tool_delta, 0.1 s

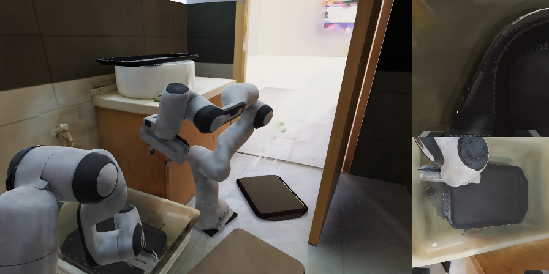R -171 406 800, -30 94 17, -81 -34 48, 66. L -259 832 671, 9 99 -5, -88 10 46, 48. Camera 864, 0 38 93, 100 0 0

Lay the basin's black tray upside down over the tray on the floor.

R500500500500500500499 L504499500500500500487
